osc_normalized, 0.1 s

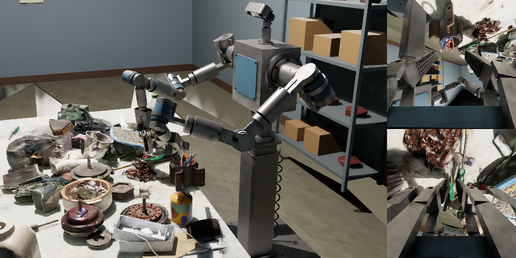R 484 -227 92, -11 -6 -99, 46 -89 1, 21. L 447 106 220, -40 -72 -57, 86 -51 4, 64. Camera 941 1680 909, -32 -88 -34, -94 34 0

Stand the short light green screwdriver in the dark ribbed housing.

[-0.007, -0.006, -0.118, -0.022, 0.059, -0.001, 0.57, 0.000, 0.000, 0.000, 0.000, 0.000, 0.000, -0.41]
